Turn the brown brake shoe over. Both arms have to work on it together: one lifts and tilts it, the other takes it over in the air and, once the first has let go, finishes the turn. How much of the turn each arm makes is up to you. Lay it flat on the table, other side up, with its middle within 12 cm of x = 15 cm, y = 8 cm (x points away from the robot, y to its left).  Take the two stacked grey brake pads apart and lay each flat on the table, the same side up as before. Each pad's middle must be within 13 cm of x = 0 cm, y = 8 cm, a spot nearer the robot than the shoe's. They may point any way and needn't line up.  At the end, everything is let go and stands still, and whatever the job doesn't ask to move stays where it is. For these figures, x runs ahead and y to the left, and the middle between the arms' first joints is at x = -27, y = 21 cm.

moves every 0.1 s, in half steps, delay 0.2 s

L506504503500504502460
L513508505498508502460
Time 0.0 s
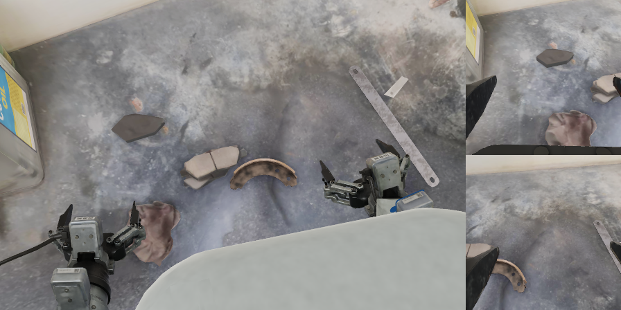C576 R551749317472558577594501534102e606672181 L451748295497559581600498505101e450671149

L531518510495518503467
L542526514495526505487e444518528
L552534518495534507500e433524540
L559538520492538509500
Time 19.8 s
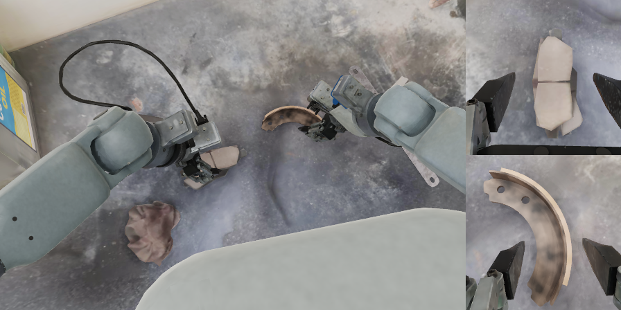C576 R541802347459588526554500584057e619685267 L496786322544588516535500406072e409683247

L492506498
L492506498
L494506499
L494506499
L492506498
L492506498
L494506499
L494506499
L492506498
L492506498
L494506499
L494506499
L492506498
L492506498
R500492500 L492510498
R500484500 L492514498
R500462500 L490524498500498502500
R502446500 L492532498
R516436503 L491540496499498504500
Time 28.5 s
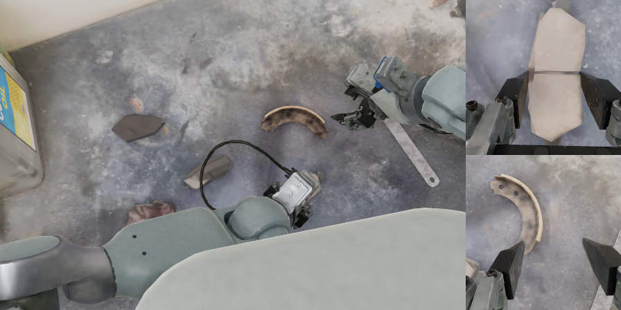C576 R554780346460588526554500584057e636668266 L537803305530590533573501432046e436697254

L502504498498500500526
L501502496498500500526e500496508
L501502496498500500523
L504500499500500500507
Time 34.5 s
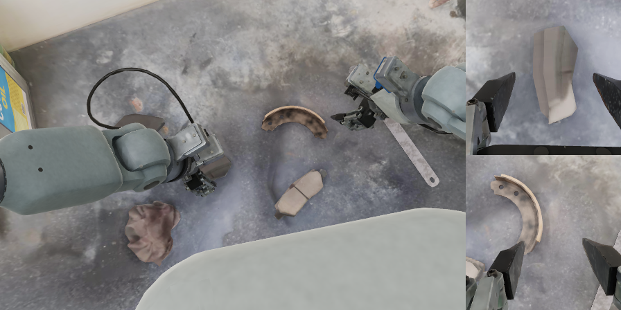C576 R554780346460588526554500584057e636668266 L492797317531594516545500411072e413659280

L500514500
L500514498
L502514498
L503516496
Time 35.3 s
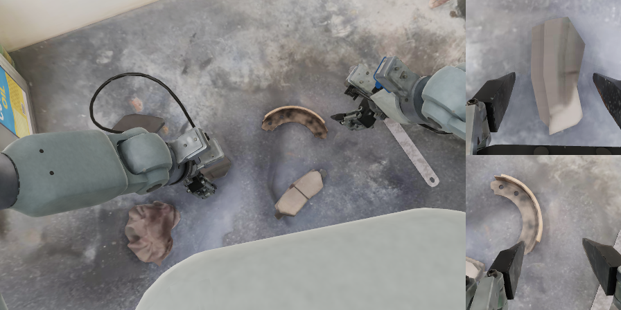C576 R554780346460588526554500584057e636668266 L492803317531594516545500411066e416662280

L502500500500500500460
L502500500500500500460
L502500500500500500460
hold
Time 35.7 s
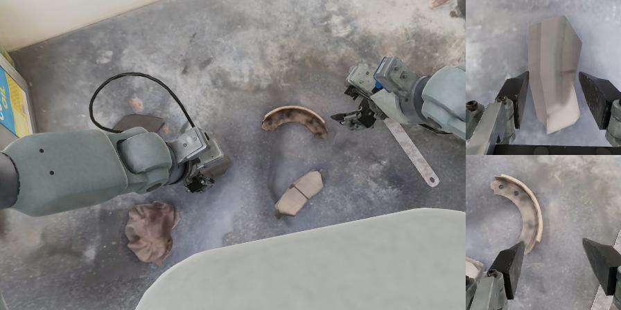C576 R554780346460588526554500584057e636668266 L492803317531594516545500411047e416662280

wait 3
L500492498
L500482498
L506458499
L512440502500498498490
L538438495500490498490
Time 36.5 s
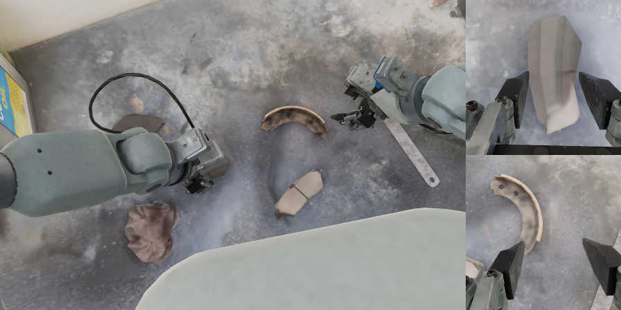C576 R554780346460588526554500584057e636668266 L491801316530594515545500411047e415661280

L558446487502482498490
L577468472501480496490
L578490466499478496490
L569500470499482496490
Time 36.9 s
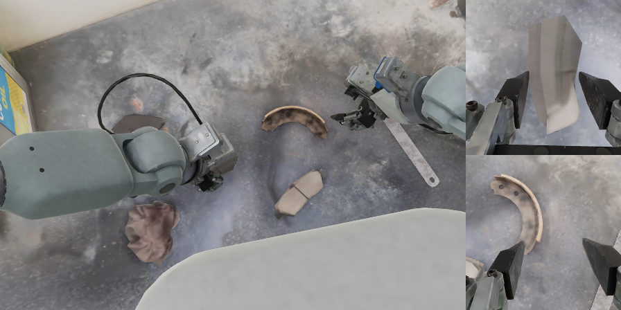C576 R554780346460588526554500584057e636668266 L498791315527594519555501416047e413660279

L559512477501486496490e535530507
L543522486500488498490e539524511
L533526488500490500490
L513528496500494500490
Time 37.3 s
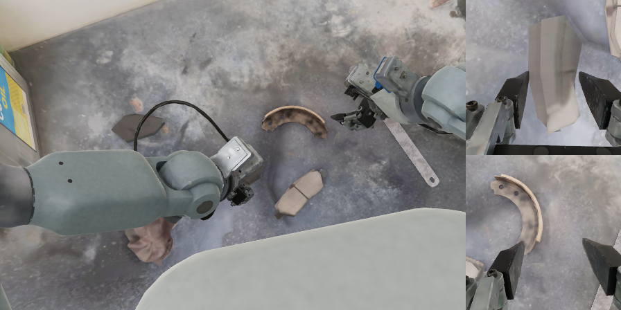C576 R554780346460588526554500584057e636668266 L510793310527594522565499424047e418667278

L508524502
L501520506
L502518502
L504514501e513502509
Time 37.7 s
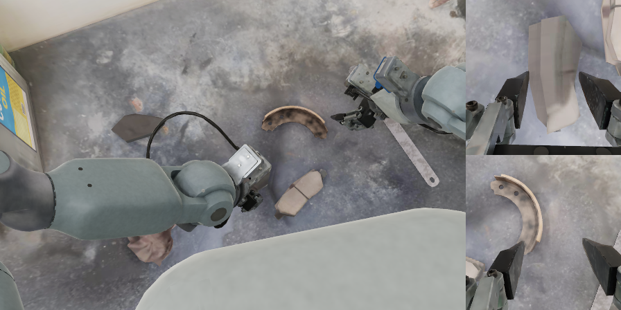C576 R554780346460588526554500584057e636668266 L513798309526594523568499426047e423671278

L504510501e513498509
L501510504
L499512506
L501510504
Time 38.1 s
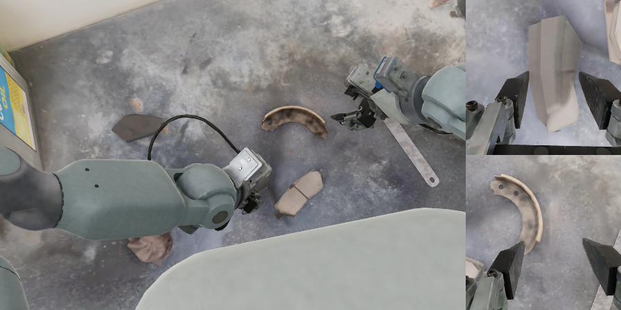C576 R554780346460588526554500584057e636668266 L513801308526594522568499426047e425672279

L502504500
L504500501
hold
hold
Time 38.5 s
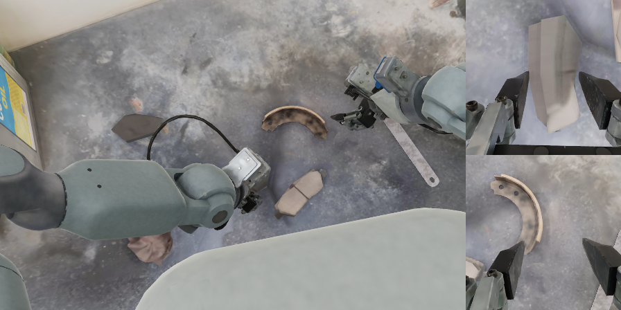C576 R554780346460588526554500584057e636668266 L513803309525594523568499426047e425672279

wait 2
L502498500502498500522
L502498500502498500522
L502498498500500500519
L502500498498500500506
hold
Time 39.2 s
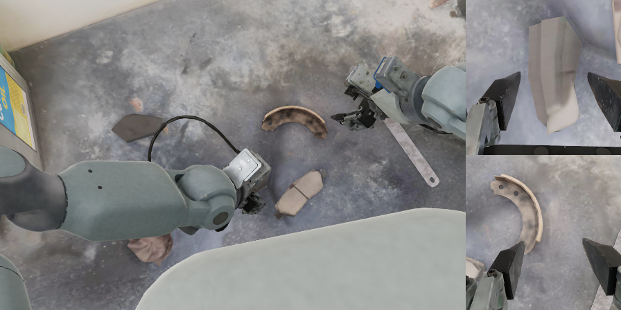C576 R554780346460588526554500584057e636668266 L513803309525594524568500427064e426673279

hold
L496500501
L496492501
L498484502
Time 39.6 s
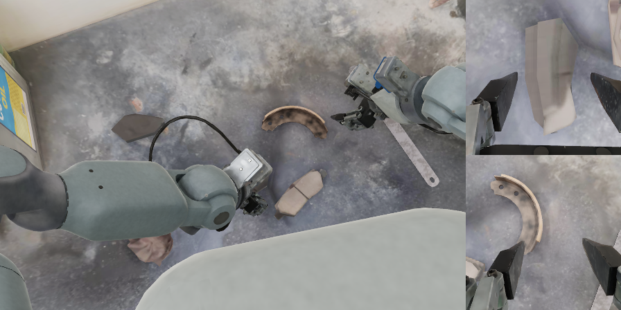C576 R554780346460588526554500584057e636668266 L514803309526594523568499427067e426672279

L498464502
L498450500
L496430499
L493414497
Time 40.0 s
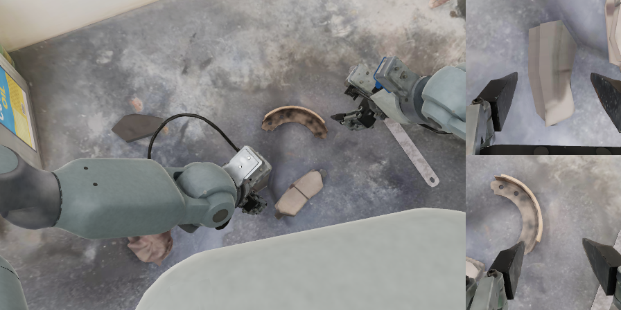C576 R554780346460588526554500584057e636668266 L513798309525594523568500427067e423670279

L491418496
L493428497
L493452495e483458515
L494468497e494460519
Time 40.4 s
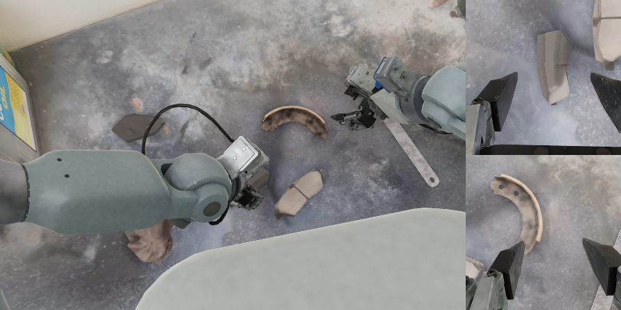C576 R554780346460588526554500584057e636668266 L511784308525594523568500427067e416663280

L494484499
L498494498
hold
hold
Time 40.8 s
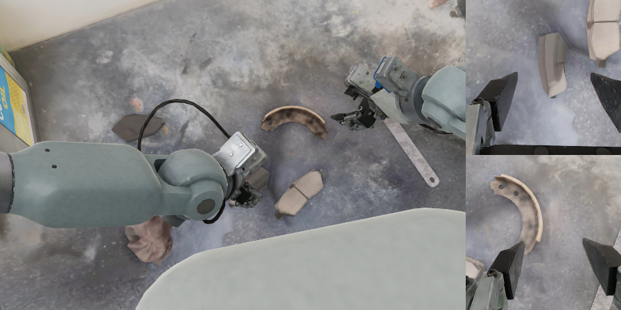C576 R554780346460588526554500584057e636668266 L510778308526594523568499427067e414657282

hold
hold
hold
hold
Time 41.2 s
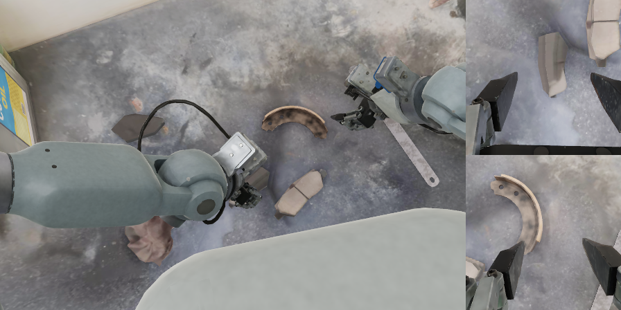C576 R554780346460588526554500584057e636668266 L510778308525594523568499427067e414657282

hold
hold
hold
hold
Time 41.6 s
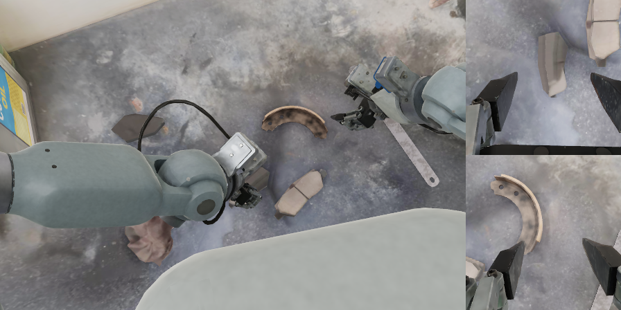C576 R554780346460588526554500584057e636668266 L510778308525594523568499427067e414657282

hold
hold
hold
hold
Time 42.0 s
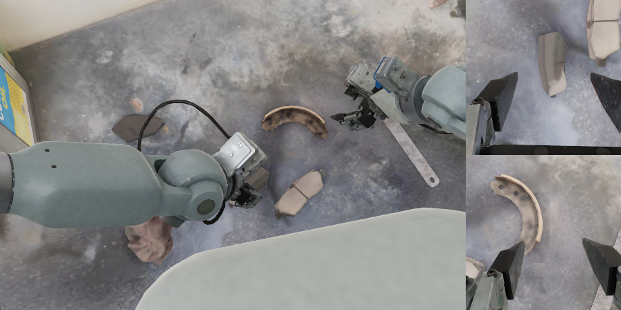C576 R554780346460588526554500584057e636668266 L510778308525594523568499427067e414657282

done
